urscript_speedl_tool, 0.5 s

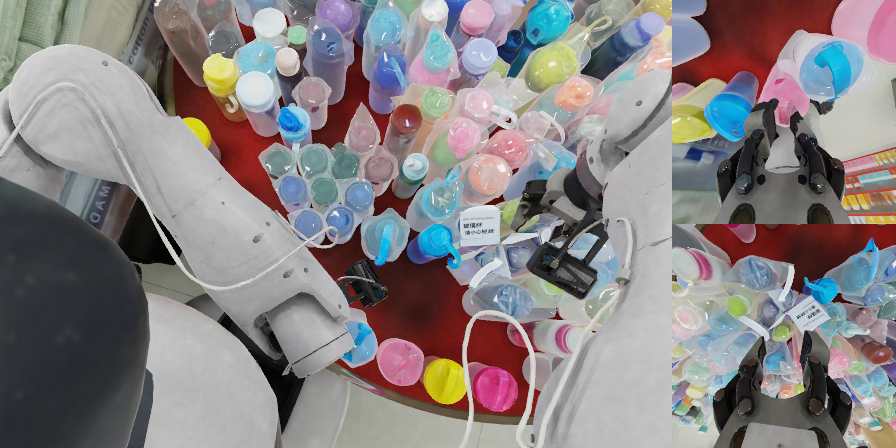R 282 637 106, -13 96 -23, -87 0 49, 50. L -30 790 -38, 2 100 -4, 51 -5 -86, 14. Camera 944, 0 99 17, 100 0 0

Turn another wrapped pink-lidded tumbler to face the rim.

speedl(in_tool([0.000, 0.000, 0.000, 0.00, 0.00, 0.00]), a=5) # right
rq_move(147) # right
speedl(in_tool([0.001, -0.001, 0.003, 0.02, 0.00, -0.38]), a=5) # left
rq_move(255) # left
